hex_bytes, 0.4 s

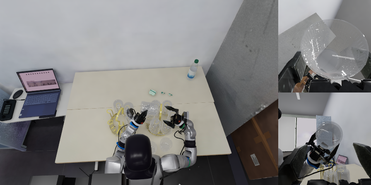R 127 814 389, -82 -56 15, 18 0 98, 81. L 25 786 409, 57 -70 43, -19 -62 -76, 76. Camera 1128, -2 83 55, 100 3 0

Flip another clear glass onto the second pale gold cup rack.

8037FF80481680A7F80007F97FA8047F88047FF4C0
